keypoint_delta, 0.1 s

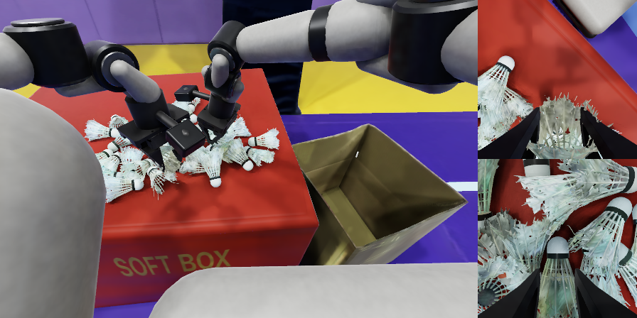R -63 396 460, -24 96 11, 40 0 92, 31. L -130 324 306, 10 99 -9, -67 0 -74, 35. Base. Camera 890, 0 72 69, 100 0 0

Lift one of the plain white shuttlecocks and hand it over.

R498506501498499495502499504 L500500500503500503497500497 B500500500
